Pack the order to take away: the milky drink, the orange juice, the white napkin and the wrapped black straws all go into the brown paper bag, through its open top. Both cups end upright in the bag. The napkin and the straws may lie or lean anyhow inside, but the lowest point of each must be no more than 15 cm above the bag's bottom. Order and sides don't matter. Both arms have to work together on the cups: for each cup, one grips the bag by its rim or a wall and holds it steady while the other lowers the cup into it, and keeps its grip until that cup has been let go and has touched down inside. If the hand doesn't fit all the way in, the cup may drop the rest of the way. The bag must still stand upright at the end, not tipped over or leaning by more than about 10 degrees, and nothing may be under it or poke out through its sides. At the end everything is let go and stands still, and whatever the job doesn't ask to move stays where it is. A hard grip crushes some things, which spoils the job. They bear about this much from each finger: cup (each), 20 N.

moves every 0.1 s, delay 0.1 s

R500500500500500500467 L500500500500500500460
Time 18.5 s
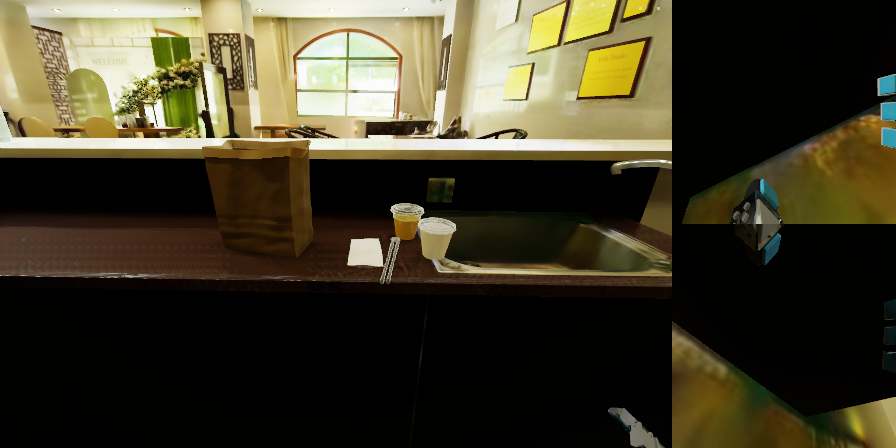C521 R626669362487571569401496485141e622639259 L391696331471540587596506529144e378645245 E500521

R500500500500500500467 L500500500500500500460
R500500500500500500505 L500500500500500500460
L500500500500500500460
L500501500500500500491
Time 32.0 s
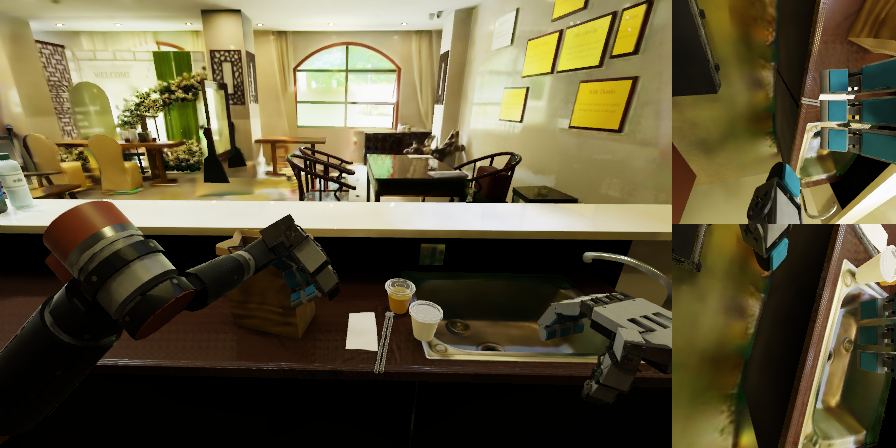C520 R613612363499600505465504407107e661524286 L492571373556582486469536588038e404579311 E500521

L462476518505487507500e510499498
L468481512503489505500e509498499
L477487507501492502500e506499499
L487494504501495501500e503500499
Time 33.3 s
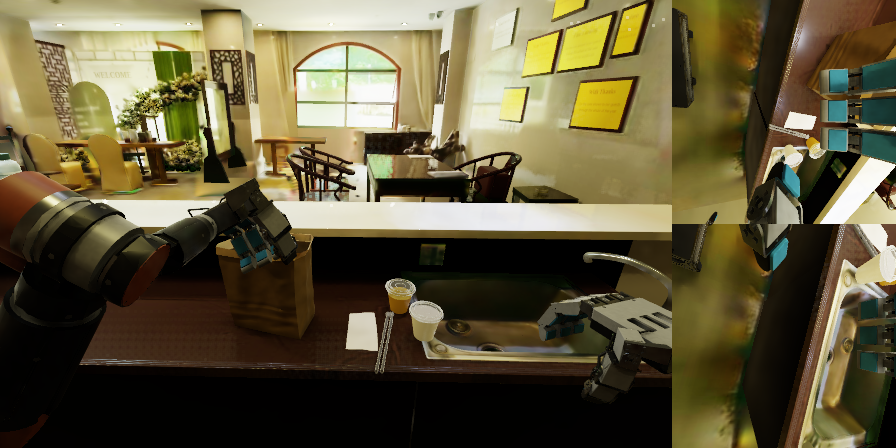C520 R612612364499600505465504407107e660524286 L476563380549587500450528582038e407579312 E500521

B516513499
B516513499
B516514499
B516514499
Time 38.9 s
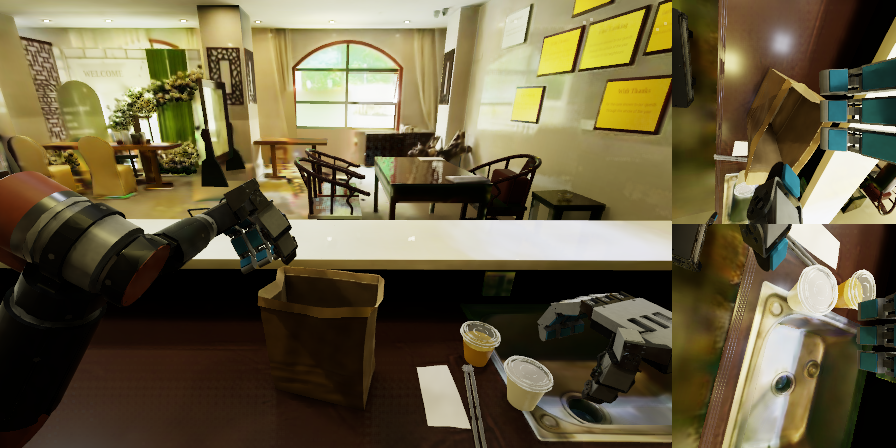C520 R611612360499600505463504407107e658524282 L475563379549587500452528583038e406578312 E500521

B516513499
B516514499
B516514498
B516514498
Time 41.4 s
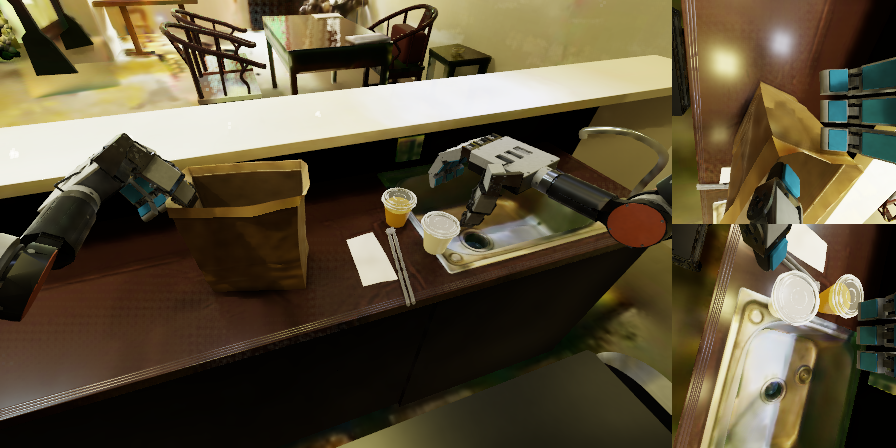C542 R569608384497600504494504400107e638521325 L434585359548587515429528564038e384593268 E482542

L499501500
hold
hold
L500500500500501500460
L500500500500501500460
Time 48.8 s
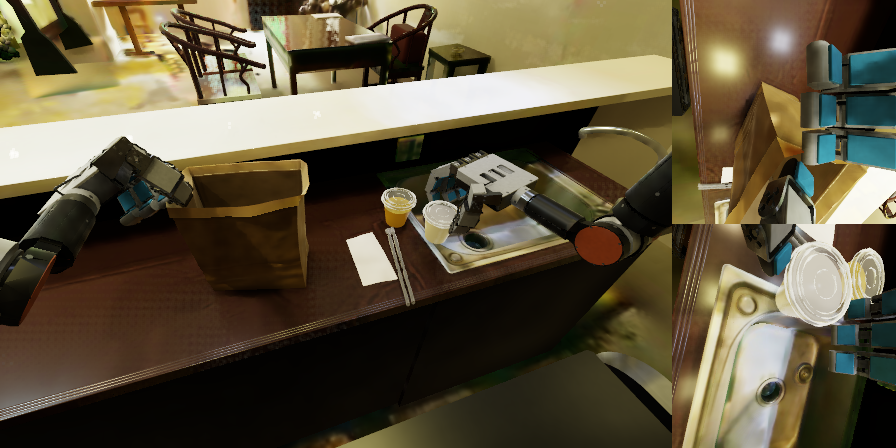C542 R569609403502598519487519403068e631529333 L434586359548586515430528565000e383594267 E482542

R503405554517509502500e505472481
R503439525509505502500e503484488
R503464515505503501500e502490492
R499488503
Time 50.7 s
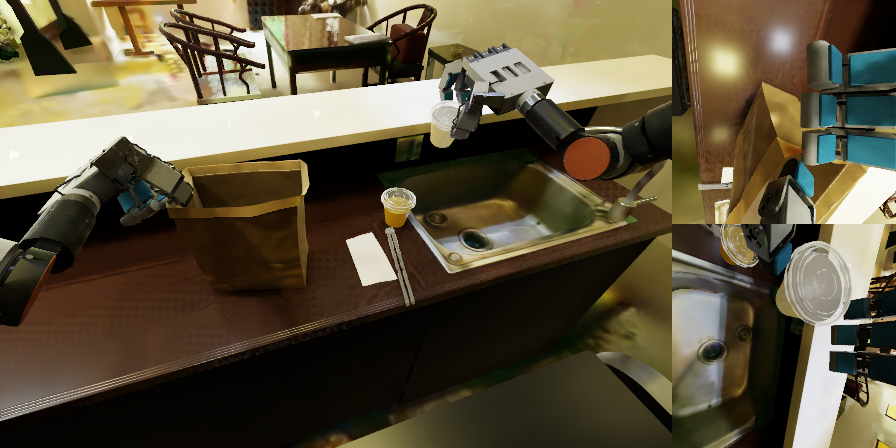C542 R565573421503593538477537410069e628517327 L434586359548586515430528565000e384594267 E482542

R423467493502496501500e460492507
R403465481500493502500e451492505
R389468465497492503500e444493503
R383474448494490503500e441495499
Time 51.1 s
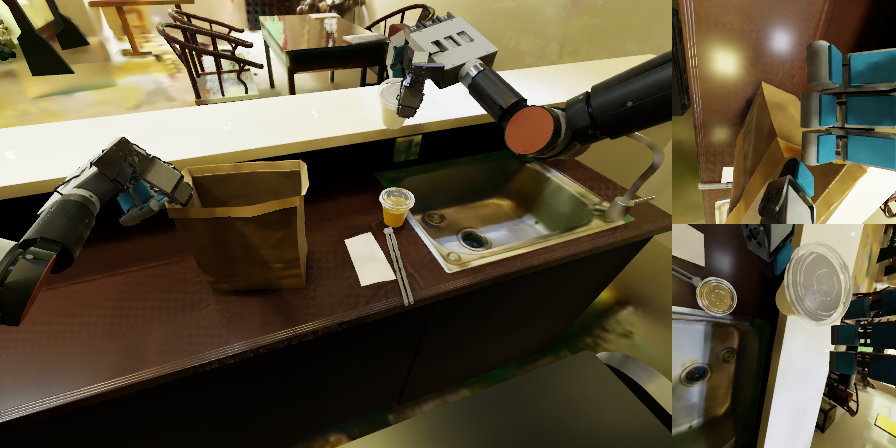C542 R525558413498593538483537409068e609514329 L434586358548586515429528565000e383594267 E482542

R385483433491487502500e442497494
R394489422489486502500e445499491
R410496419488487501500e452502489
R427500422488488500500e460503488
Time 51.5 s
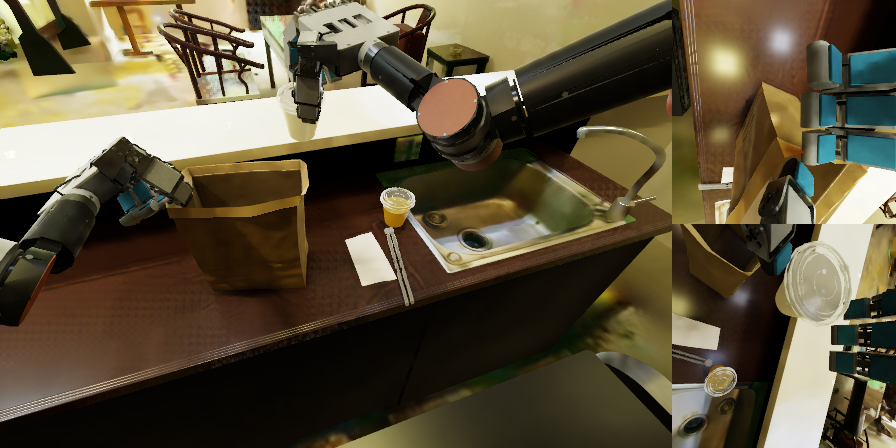C542 R480553381491597521500521402068e587513326 L434586358548586515429528565000e383594267 E482542

R448502436491489499500e471502490
R472501462495493500500e484502494
R490500486498498500500e494501498
R498500498
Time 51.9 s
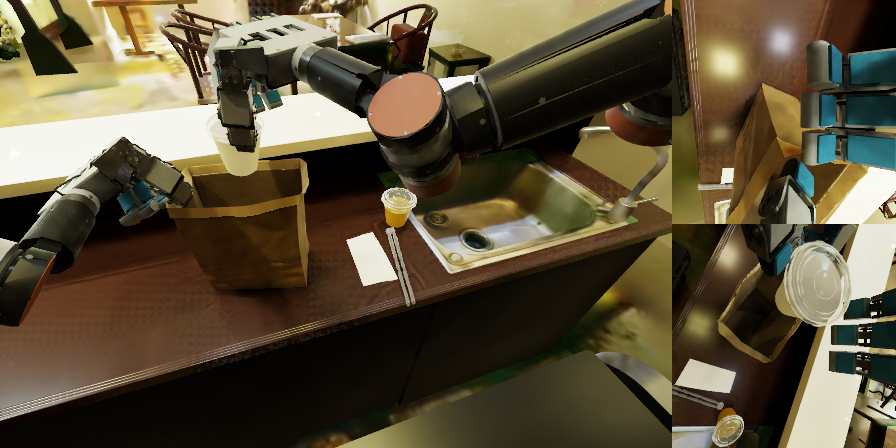C542 R466554363490599511510512401068e577514323 L434586358548586515429528565000e383594267 E482542

hold
hold
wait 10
R494515503e493510504
R481546505e475530509
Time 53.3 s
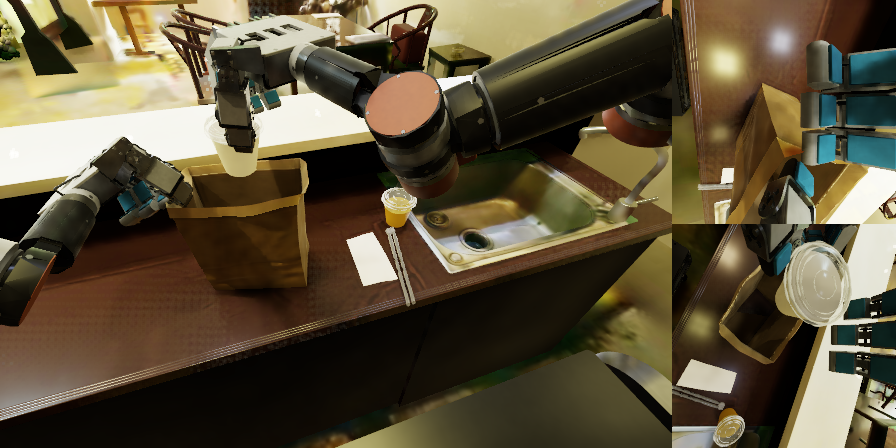C542 R465556364490599511510512401068e574518324 L434586359548586515430528565000e383594267 E482542

R472567500e464544509
R477554495e471536505
R490524496e488516501
R499504499
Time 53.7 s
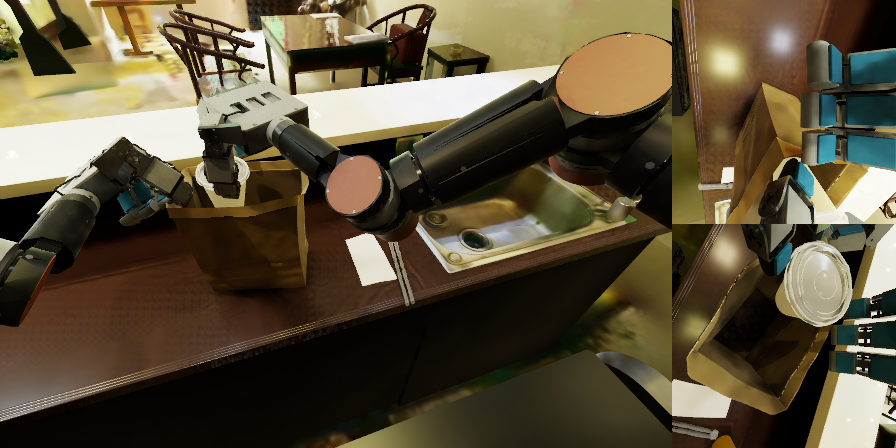C542 R456576363490599511510512401068e565529326 L433586358548586515429528565000e383594267 E482542

hold
hold
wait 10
R500501500500500500540
R500501500500500500540
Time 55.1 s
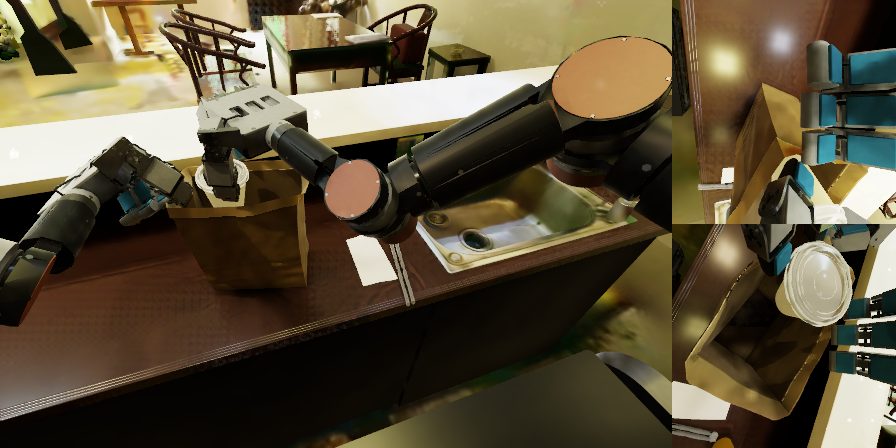C542 R456576364490599511510512401087e565529326 L434586358548586515429528565000e383594267 E482542

R500500500500500500518
R500500500500500500506
hold
hold
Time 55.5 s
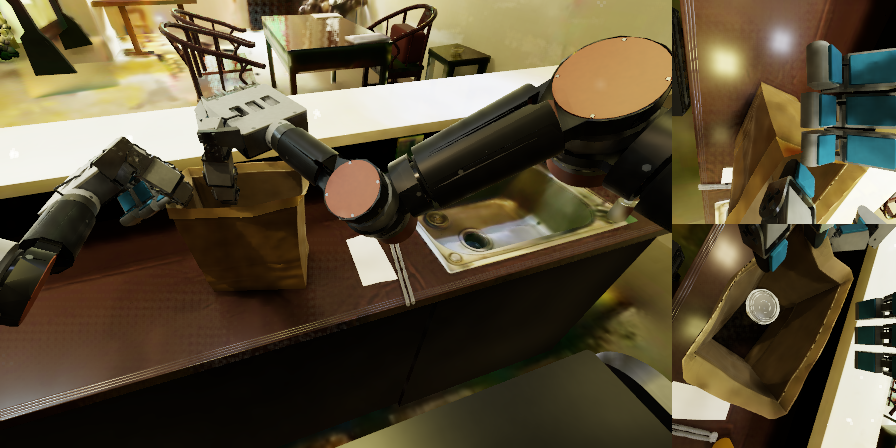C542 R456576364490599511510512401104e565529326 L434586358548586515430528565000e383594267 E482542

hold
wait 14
R508499506500502501500e505499503
R529497520500507503500e517496509
R553493534501513506500e531492514
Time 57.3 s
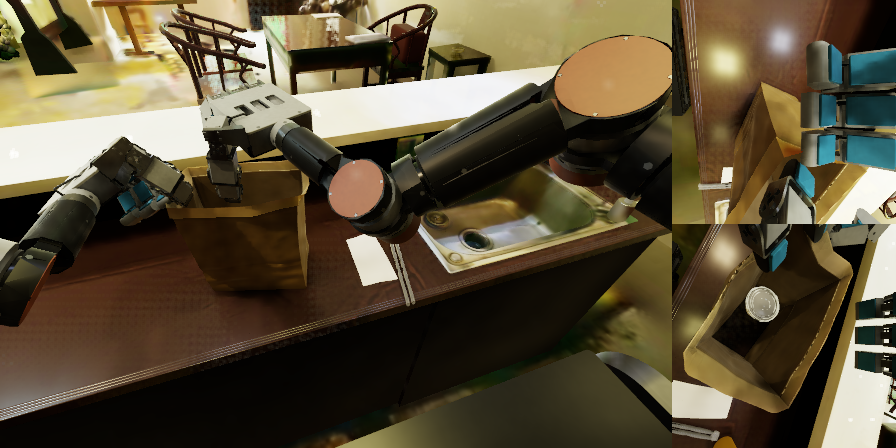C542 R462575367488599511505512401104e570528328 L434586358548586515430528565000e383594267 E482542

R571489540501516508500e541490516
R575488535501516507500e544489514
R566488526501514506500e538491509
R542492514501509505500e525495505
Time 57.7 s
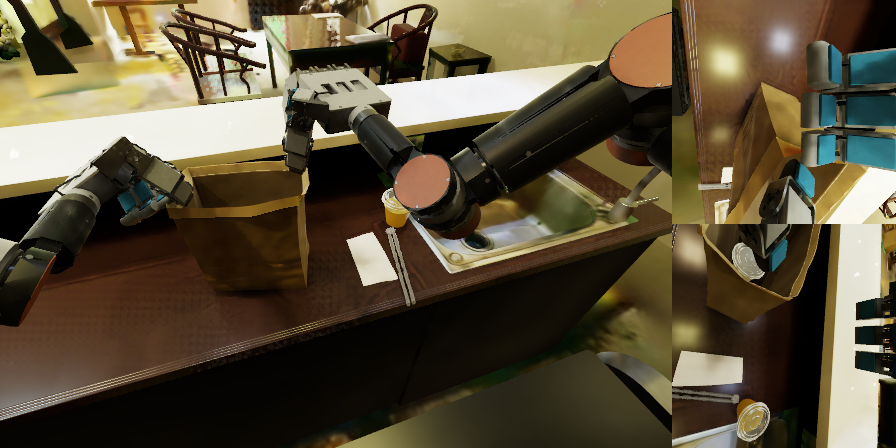C542 R492570382480597517480513403105e584525333 L434586358548586515430528565000e384594267 E482542

R516497506500503502500e509498502
R502500501
hold
hold
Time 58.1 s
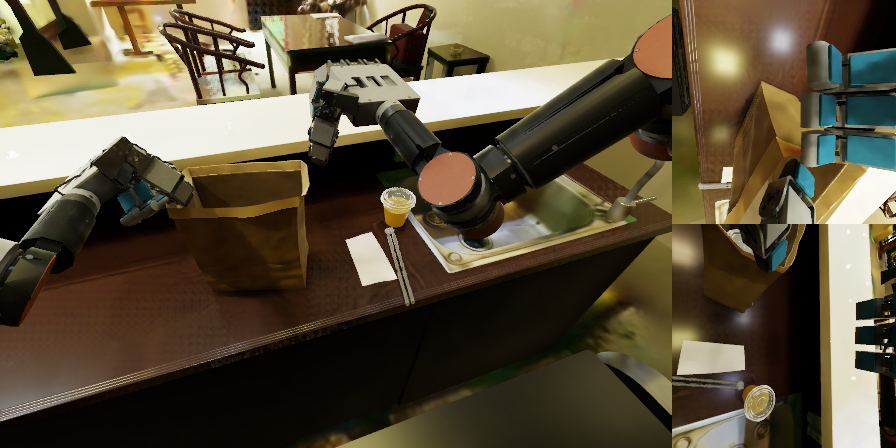C542 R496569383479596517477512403105e590526336 L434586358548586515430528565000e383594267 E482542

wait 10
R526528522497507497500e507511508
R590591560490522491500e525538524
R571572543492517493500e520530518
R588583533492518491500e525535516
R604593531491520489500e529539516
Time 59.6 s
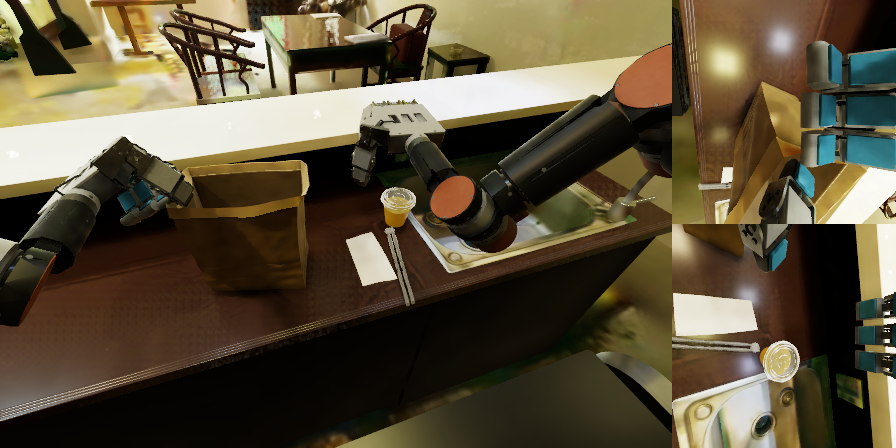C542 R530603403494599509452505412105e597535341 L433586358548586515429528565000e383594267 E482542

R553549510495509493500e515520507
R509507501
hold
hold
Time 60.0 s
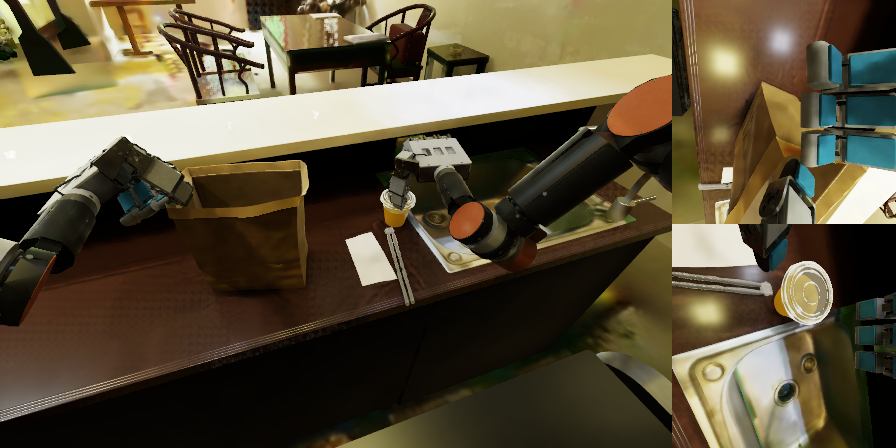C542 R544615406501600505445505416105e601544345 L434586358548586515429528565000e383594267 E482542

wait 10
R499511504e497508502
R497530509e491523505
R497533508e490525504
R499517502e495512502
R500503500
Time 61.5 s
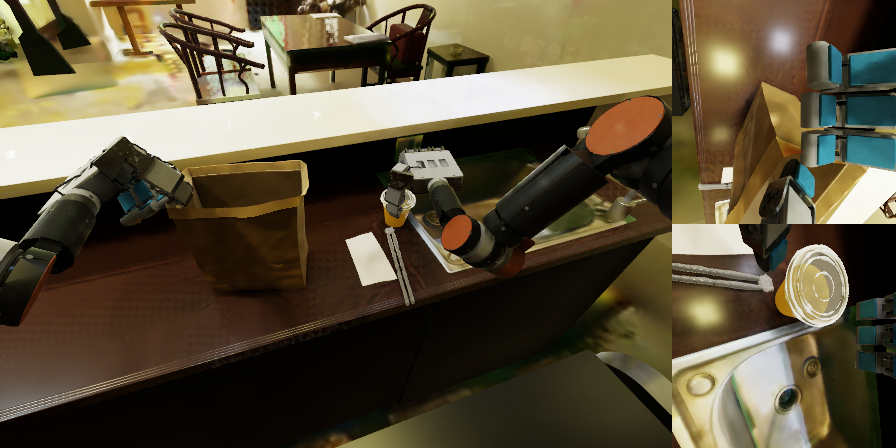C542 R544625409501600505445505416105e599550346 L434586358548586515430528565000e383594267 E482542

hold
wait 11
R500500500500500500493
R500500500500500500493
R500500500500500500487
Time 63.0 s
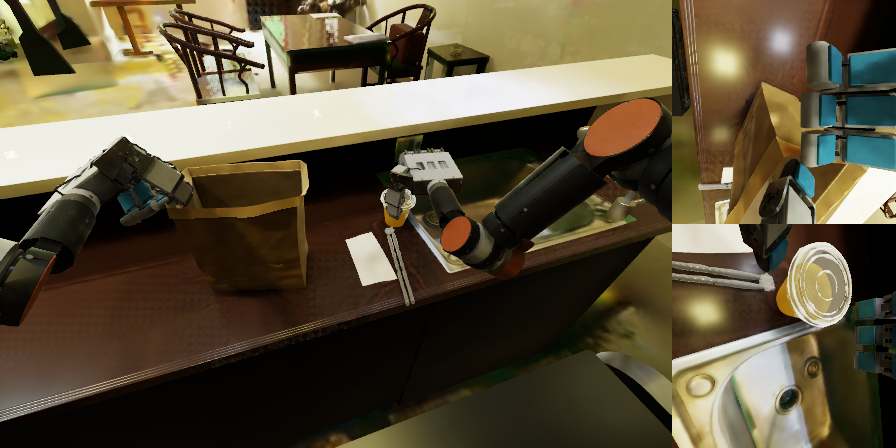C542 R544625409501600505445505416098e599550346 L434586358548586515430528565000e383594267 E482542

R500500500500500501487
R500500500500500501487
R500501500500500500487
R500501500500500500493
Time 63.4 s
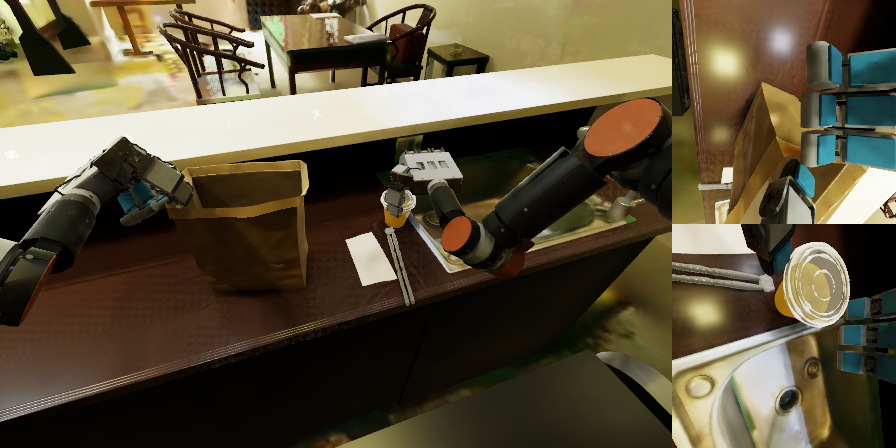C542 R544625409500600506445505416073e599550346 L434586358548586515430528565000e383594267 E482542

R500500500500500500495
hold
hold
hold
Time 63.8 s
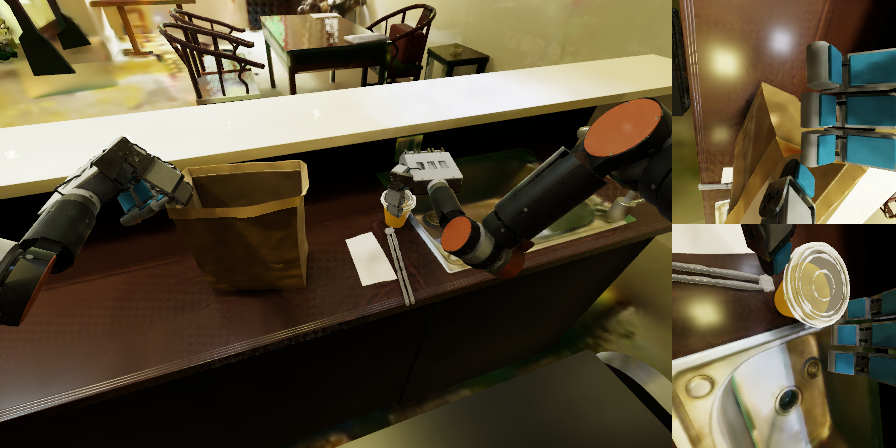C542 R544625409500600506445505416068e598548345 L434586358548586515430528565000e383594267 E482542

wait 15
R491489501e496494499
R467458502501498501500e487477494
R439420499503494503500e477457486
R420391486505490504500e471443476
R411377465505487503500e469438466
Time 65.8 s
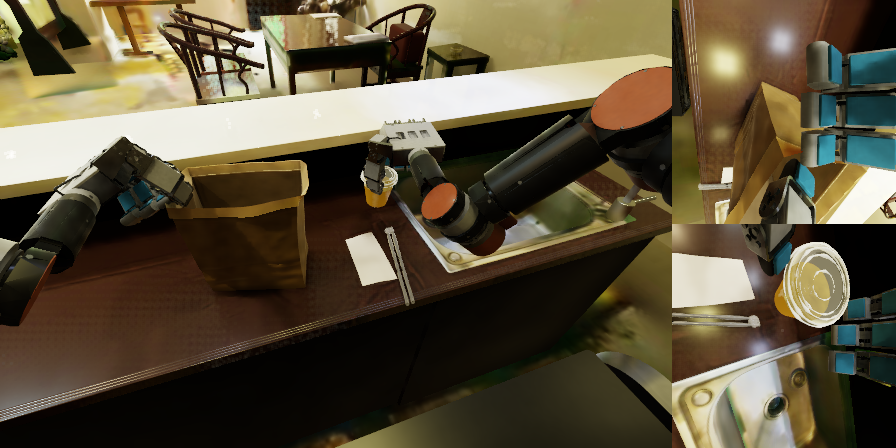C542 R520595407498600508452506412068e591534338 L434586358548586515429528565000e383594267 E482542

R412378444505484502500e471439458
R424394433506483501500e476448455
R443420437505485499500e483461460
R467453457503490499500e490477474
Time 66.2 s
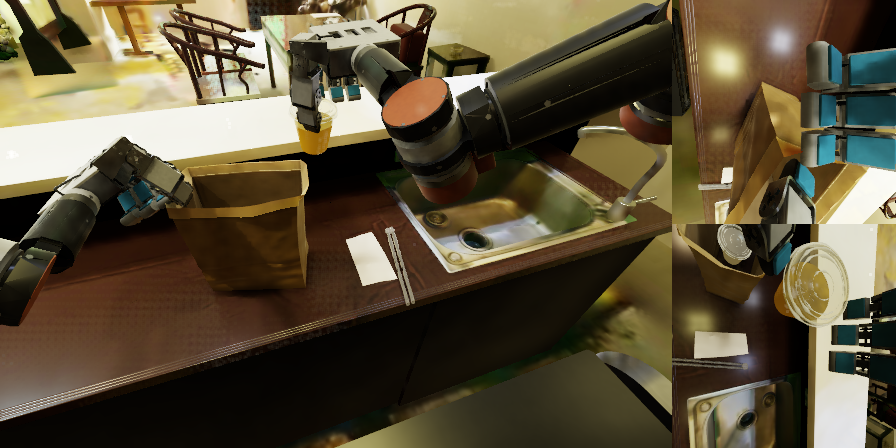C542 R488550381496599514474513404068e581513324 L434586358548586515430528565000e383594267 E482542

R489483484502497500500e497492490
R498498497
hold
hold
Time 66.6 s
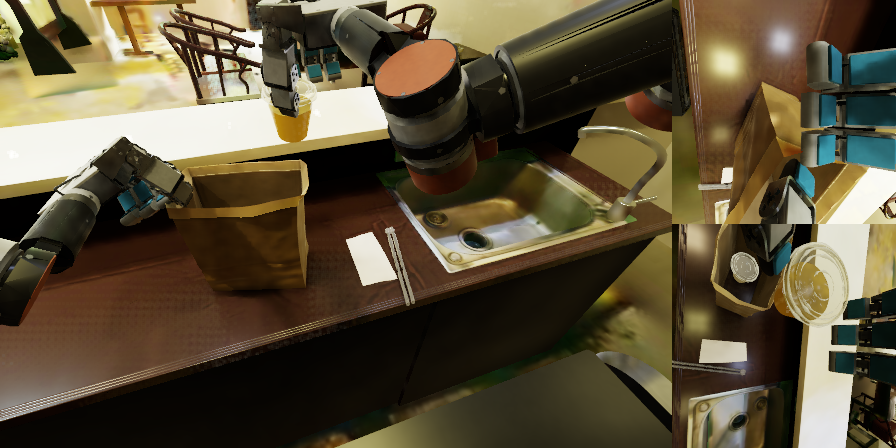C542 R485546377495599516477514404068e578509318 L434586358548586515430528565000e383594267 E482542

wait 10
R492507486499496497500e497499497
R479522460496490492500e490497490
R479525456496489492500e489496489
R491511479499495496500e495498495
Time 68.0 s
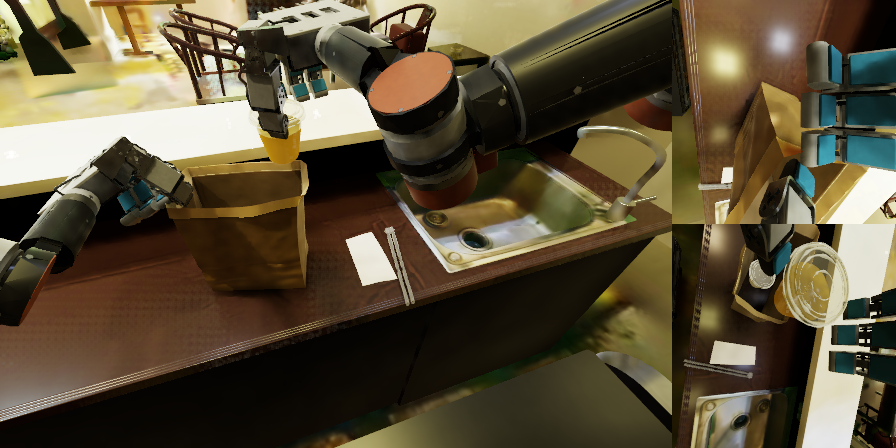C542 R479553364502599511489512401068e576508317 L434586358548586515429528565000e383594267 E482542

R499501497
hold
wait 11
R500521502e496508506
R500558503e487524515
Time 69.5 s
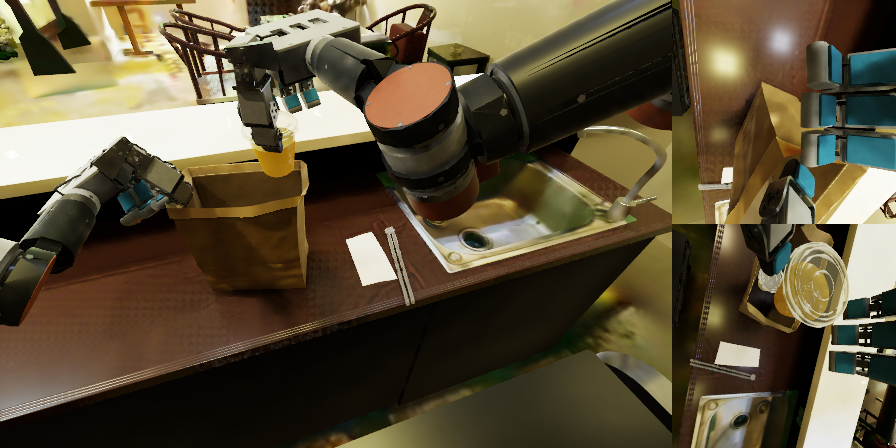C542 R479557363502599512490512401068e574510317 L434586358548586515430528565000e383594267 E482542

R500564500e485527516
R501532499e493514508
R501506499
R500500500
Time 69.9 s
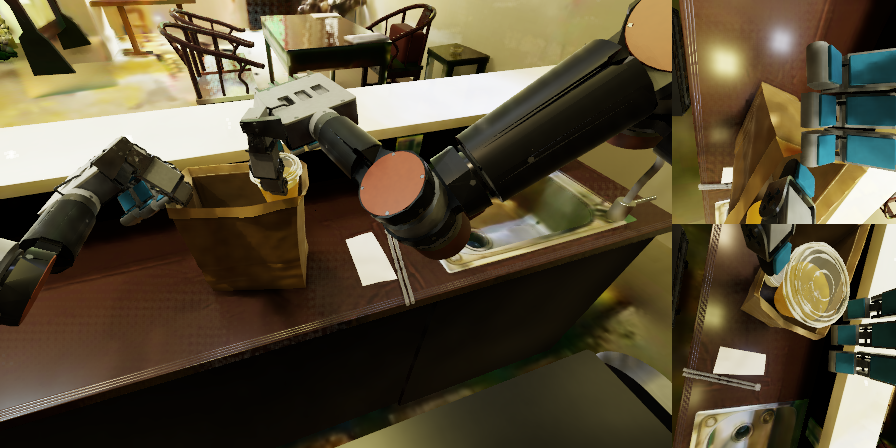C542 R479573363503599512490512401069e571516321 L434586358548586515430528565000e383594267 E482542

hold
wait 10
R500500500500500500540
R500500500500500500540
R500500500500500500540
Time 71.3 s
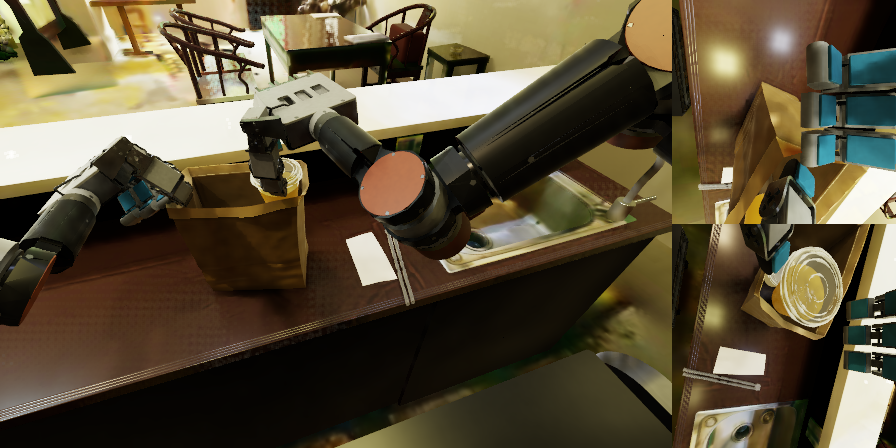C542 R479573363503599512490512401100e571516321 L434586358548586515430528565000e383594267 E482542

R500500500500500500539
R500500500500500500522
R500500500500500500506
hold
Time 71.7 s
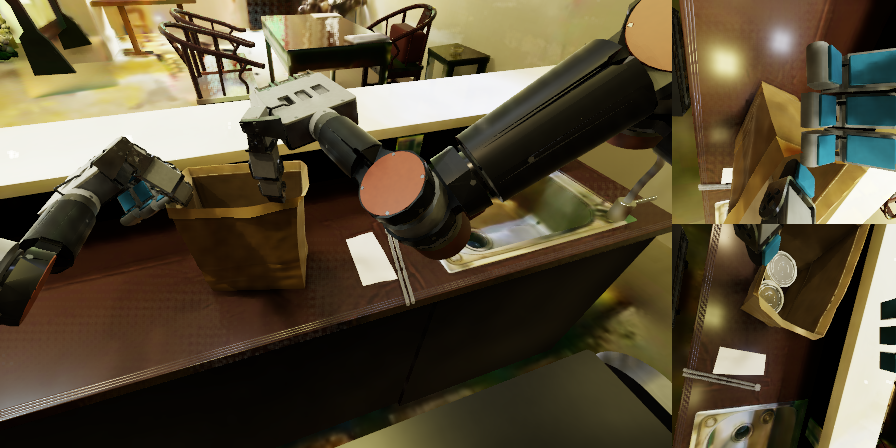C542 R478573363503599512490512401137e571517322 L434586358548587515429528565000e383594267 E482542

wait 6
R507498507502501501500e506503506
R523493523506503502500e519510520
R541488537509507503500e532518531
R552486541511509505500e538523534
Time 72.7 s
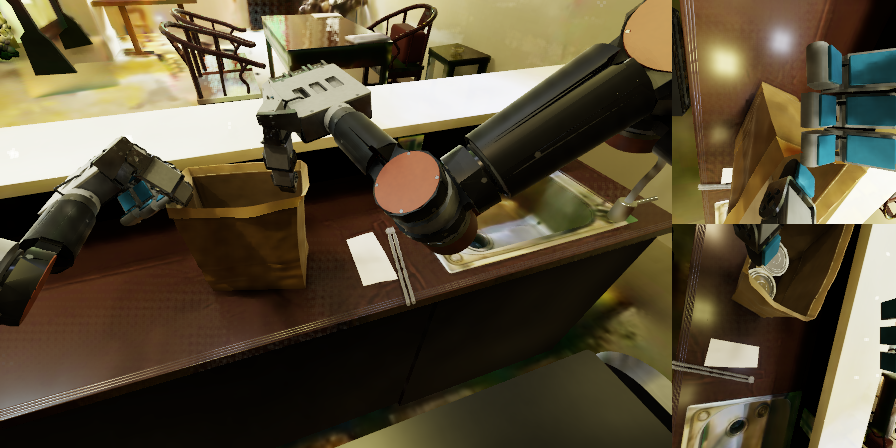C542 R488569373501598521484521404138e578520327 L434586358548586515430528565000e383594267 E482542

R551486535510509506500e537523529
R535492521506506504500e525516517
R513498508502502501500e510506506
R502500501
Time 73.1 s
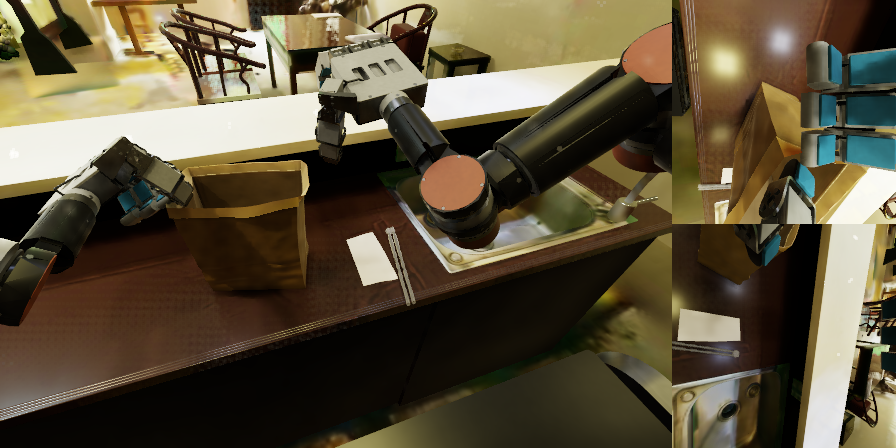C542 R503564382498595531474530408138e588527336 L434586358548586515430528565000e383594267 E482542

hold
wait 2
R500504500e500503502
R500512501500499500500e501511506
R499523501499498500500e501522511
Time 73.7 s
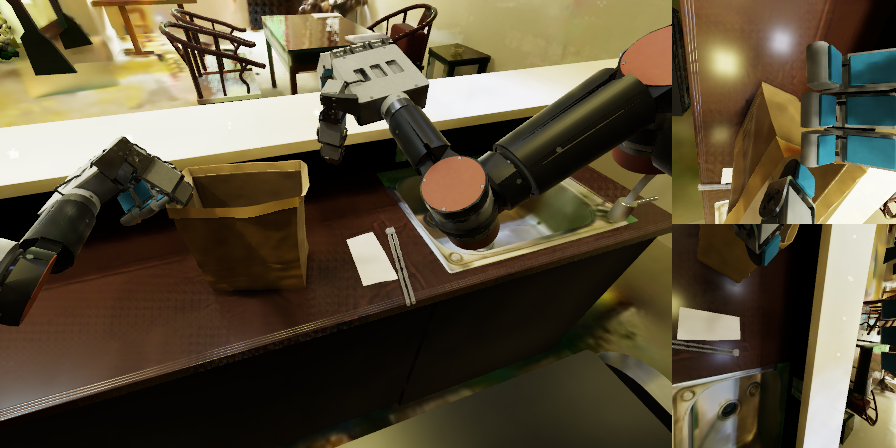C542 R503566382498595531475530408138e589531338 L434586358548586515430528565000e383594267 E482542

R499534499499497500500e502533514
R499543497499496500500e502542516
R500552494499496500500e504551515
R502559488498495501500e505558513
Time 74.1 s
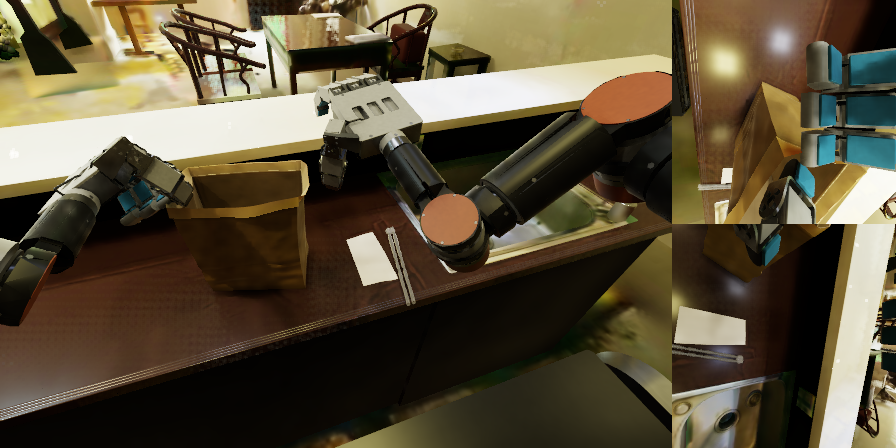C542 R502584381495595531481529406139e590548343 L434586358548586515430528565000e383594267 E482542

R505561482497495502500e509563509
R508562476497495503500e511567503
R510561470497495504500e512568497
R513559465496496504500e514567491
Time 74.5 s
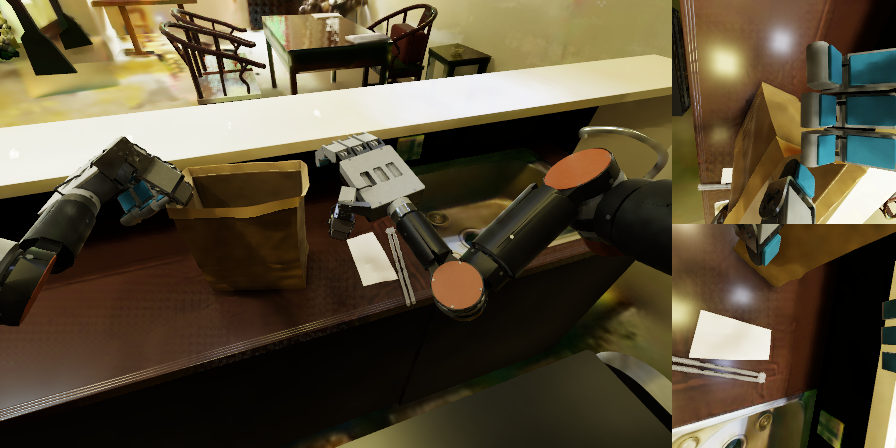C542 R505609371488595528487526404139e595575345 L434586358548586515430528565000e383594267 E482542

R515555460496496504500e515565485
R517548458496497505500e517559480
R518541457495498505500e517553477
R518534459495498505500e517546476
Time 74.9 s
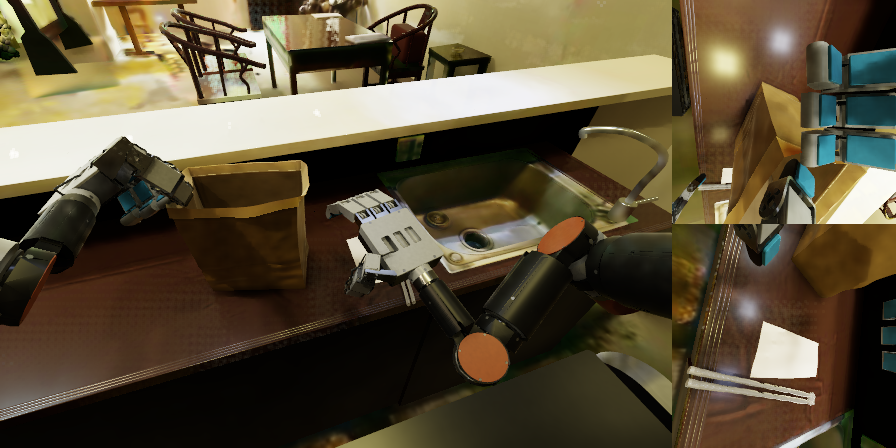C542 R512630353479595521490520402140e601600338 L434586358548586515430528565000e383594267 E482542

R516526464496499505500e516537477
R514520470497499504500e512529479
R511514477498499503500e510520484
R507508487e505511490
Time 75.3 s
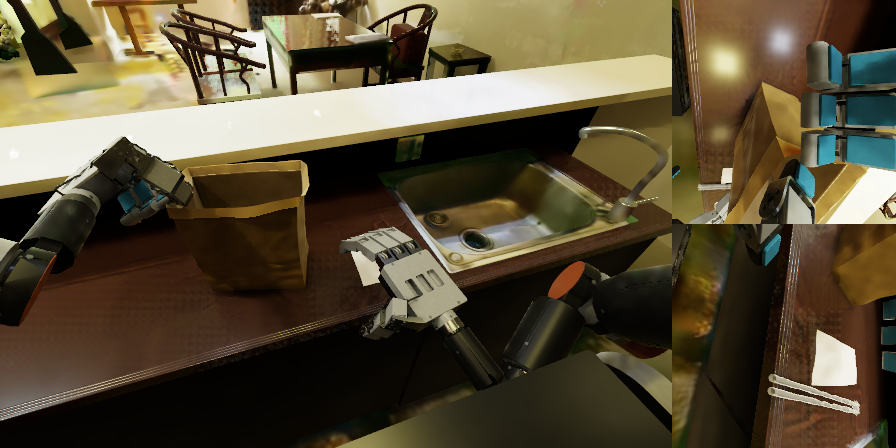C542 R518638339472595517491515402140e607614330 L434586358548586515430528565000e383594267 E482542

R503503496e502504496
hold
hold
hold
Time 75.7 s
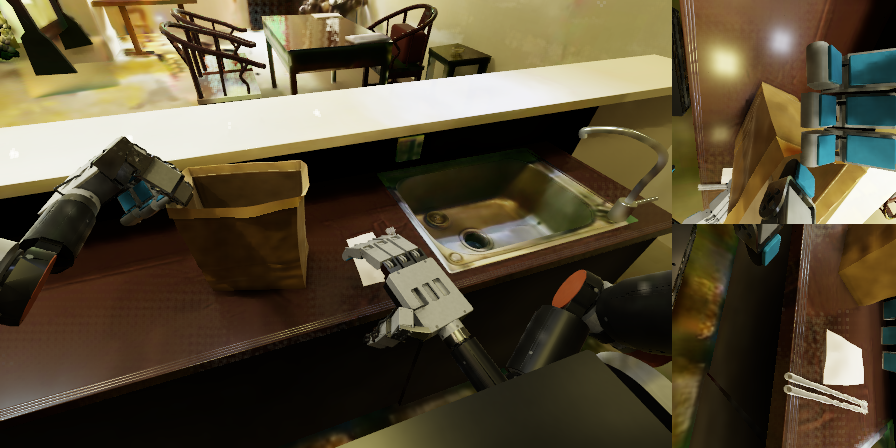C542 R519639338472595517491515402140e608617327 L434586358548586515430528565000e383594267 E482542

hold
R499509501e500503497
R498529504e502508493
R500542506e504511490
R502534505e503509491
R502515503e501504496
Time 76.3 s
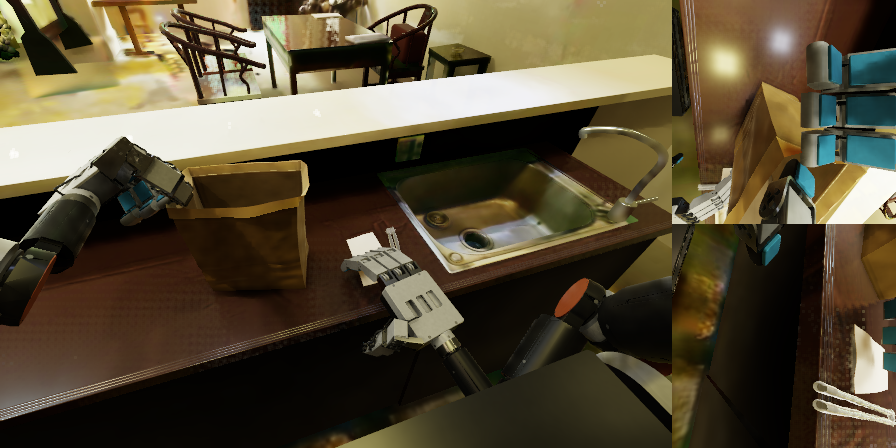C542 R519653340472595517491515402141e609619325 L434586358548586515430528565000e383594267 E482542

R501503500
R500500500
hold
hold
